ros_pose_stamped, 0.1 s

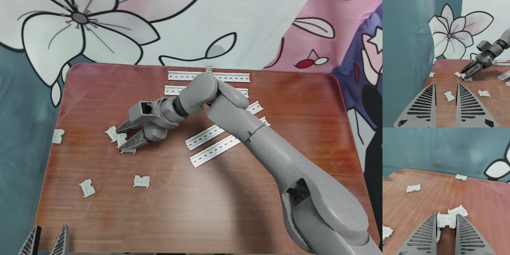R 540 114 24, -10 76 -64, 99 12 0, 45. L 300 246 156, 93 -8 -36, -8 -100 0, 50. Camera 325 -40 724, 31 -9 -95, -12 -99 5
right_pose: {position: {x: 0.5404, y: 0.1136, z: 0.0236}, orientation: {x: -0.601, y: -0.679, z: -0.278, w: 0.317}}
right_gripper: {position: 0.0450}
left_pose: {position: {x: 0.3005, y: 0.2457, z: 0.1559}, orientation: {x: 0.822, y: -0.035, z: 0.567, w: 0.024}}
left_gripper: {position: 0.0500}

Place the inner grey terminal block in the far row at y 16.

right_pose: {position: {x: 0.5404, y: 0.1139, z: 0.0246}, orientation: {x: -0.601, y: -0.679, z: -0.278, w: 0.317}}
right_gripper: {position: 0.0403}
left_pose: {position: {x: 0.3006, y: 0.2457, z: 0.1562}, orientation: {x: 0.823, y: -0.035, z: 0.567, w: 0.024}}
left_gripper: {position: 0.0513}
